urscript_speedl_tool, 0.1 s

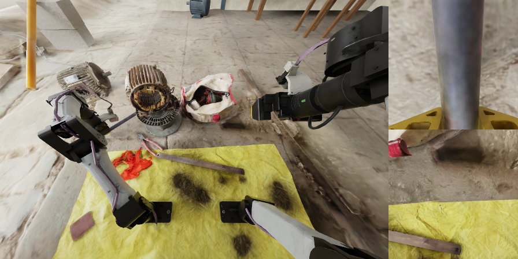R 244 263 220, -3 89 46, 100 2 2, 94. L -515 552 327, 3 100 -4, 73 -5 -68, 18. Camera 582, 0 85 52, 100 0 0

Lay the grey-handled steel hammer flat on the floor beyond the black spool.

speedl(in_tool([0.000, 0.000, 0.000, 0.00, 0.00, 0.00]), a=5) # right
rq_move(0) # right
speedl(in_tool([0.001, 0.003, 0.015, 0.00, 0.00, 0.00]), a=5) # left
rq_move(255) # left
